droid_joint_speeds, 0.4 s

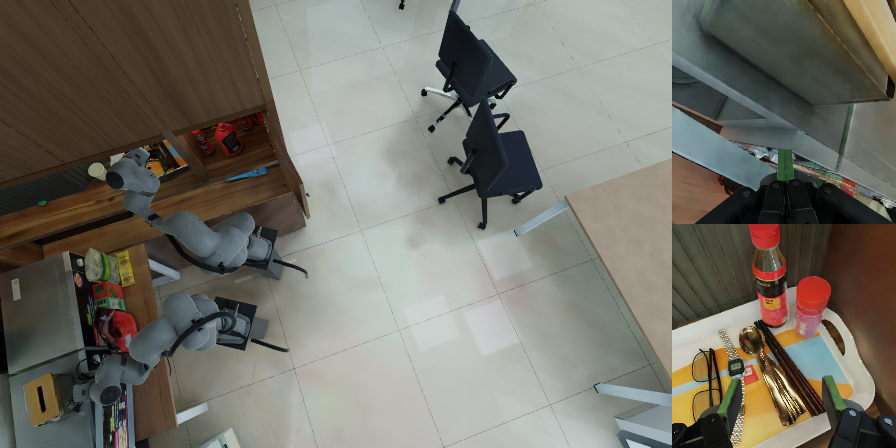R joints -49 -46 23 -127 -19 119 51, 373 -451 602, 21 -71 -67, -96 -29 0, 74. L joints 29 -23 17 -147 -50 152 19, 405 557 336, 70 5 -71, 67 -39 63, 0. Camera -619 173 2121, 6 -29 -95, -98 -21 0

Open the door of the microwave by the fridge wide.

[0.00, 0.00, 0.00, 0.00, 0.00, 0.00, 0.00, 0.19, 0.04, 0.14, -0.06, 0.16, 0.24, -0.11, -0.08, 1.00]
